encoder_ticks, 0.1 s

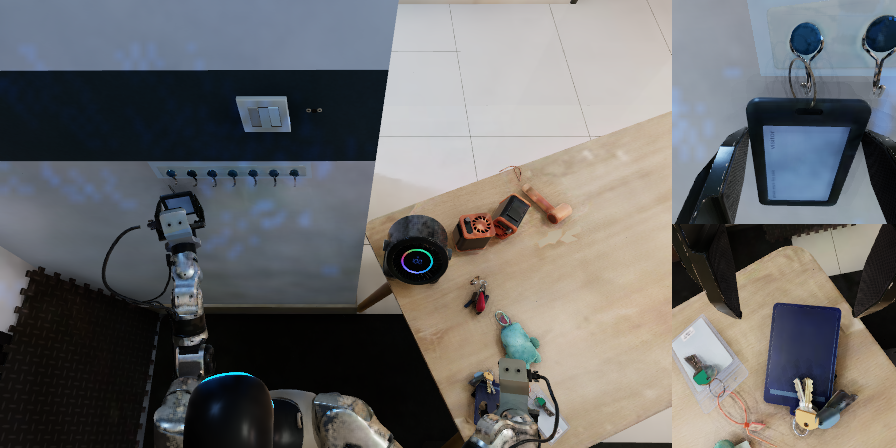R joints 63 -49 -64 -1 26 48 58, -19 -467 123, 29 -22 -93, 26 95 -15, 71. L joints -53 10 6 5 2 36 7, 479 160 255, 99 10 6, 11 -99 -10, 68. Camera -56 -124 1121, 45 -5 -89, -13 -99 -1
2765,1496,1316,2040,2341,2588,2706,71,1445,2166,2115,2102,2072,2460,2130,68

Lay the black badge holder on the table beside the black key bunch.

2765,1496,1316,2040,2341,2588,2706,71,1464,2161,2108,2035,2071,2509,2129,27
